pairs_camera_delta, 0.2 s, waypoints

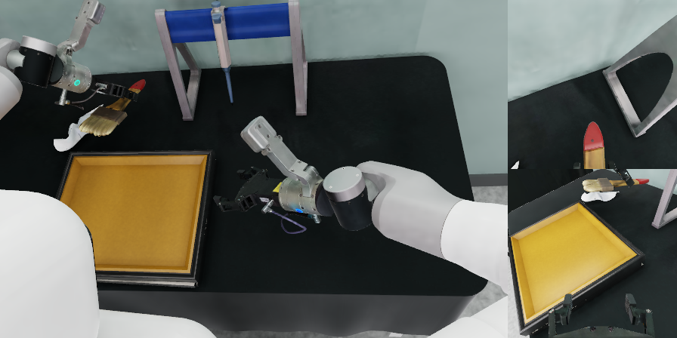R -39 35 849, -73 -4 68, 56 -63 55, 68. L -298 -173 1046, 40 7 92, 88 25 -40, 36. Camera 875, -14 -51 -85

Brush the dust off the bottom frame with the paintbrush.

R: position x=+0 y=+0 z=+0 rotation rx=+0.0 ry=+0.0 rz=-0.1 grip=+1 | L: position x=+4 y=+10 z=-19 rotation rx=-0.4 ry=+1.9 rz=+1.6 grip=-36
